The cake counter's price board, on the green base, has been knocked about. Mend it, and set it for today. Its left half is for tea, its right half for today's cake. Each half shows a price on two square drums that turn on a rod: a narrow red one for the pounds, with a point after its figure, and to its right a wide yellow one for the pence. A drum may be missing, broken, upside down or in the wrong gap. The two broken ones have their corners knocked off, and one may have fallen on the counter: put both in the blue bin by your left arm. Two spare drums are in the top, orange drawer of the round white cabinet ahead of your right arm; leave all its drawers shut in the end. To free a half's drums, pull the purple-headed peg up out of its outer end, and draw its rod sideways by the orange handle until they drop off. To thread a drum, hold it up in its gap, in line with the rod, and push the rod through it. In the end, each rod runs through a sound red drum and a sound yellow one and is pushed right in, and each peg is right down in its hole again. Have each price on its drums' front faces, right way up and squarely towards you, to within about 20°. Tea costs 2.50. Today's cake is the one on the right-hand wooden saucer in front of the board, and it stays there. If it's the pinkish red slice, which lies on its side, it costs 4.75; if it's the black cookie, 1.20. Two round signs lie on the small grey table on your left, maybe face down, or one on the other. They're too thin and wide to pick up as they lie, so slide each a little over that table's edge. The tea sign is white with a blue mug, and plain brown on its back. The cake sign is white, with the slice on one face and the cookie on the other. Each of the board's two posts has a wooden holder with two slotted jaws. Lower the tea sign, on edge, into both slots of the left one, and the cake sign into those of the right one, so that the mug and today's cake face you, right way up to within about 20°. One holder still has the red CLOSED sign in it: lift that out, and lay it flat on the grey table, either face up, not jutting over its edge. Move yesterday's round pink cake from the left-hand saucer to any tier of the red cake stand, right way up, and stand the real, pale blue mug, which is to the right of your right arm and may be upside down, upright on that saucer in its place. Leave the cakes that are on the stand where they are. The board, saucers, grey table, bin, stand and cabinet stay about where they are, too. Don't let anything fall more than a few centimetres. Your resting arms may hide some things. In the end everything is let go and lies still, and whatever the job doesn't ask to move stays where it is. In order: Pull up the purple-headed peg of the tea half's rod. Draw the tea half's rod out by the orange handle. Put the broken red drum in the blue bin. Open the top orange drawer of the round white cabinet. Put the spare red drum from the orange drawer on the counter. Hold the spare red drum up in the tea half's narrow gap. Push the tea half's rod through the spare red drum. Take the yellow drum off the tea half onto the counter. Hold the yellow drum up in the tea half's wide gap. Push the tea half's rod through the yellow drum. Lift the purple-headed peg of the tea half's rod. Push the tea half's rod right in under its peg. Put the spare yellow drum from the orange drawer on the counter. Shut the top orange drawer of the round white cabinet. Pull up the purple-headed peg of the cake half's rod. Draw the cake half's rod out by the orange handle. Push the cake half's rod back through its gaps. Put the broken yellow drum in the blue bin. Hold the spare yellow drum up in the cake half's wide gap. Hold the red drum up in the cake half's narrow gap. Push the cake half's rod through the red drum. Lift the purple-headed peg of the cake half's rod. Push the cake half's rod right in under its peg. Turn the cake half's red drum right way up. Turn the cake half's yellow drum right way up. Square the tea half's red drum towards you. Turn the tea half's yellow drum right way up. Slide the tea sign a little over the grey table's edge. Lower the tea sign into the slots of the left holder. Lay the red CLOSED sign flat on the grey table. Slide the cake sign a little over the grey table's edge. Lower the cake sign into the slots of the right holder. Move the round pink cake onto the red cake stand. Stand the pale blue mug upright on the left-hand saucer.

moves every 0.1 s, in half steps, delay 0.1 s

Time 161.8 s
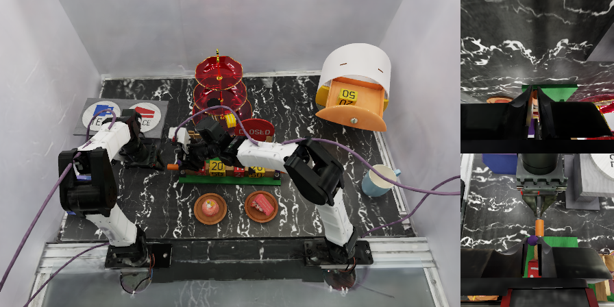C559 R456712363411546504504499600017 L438726367509600502503497600005

R493522506
R497516503
R498504499
R498494499
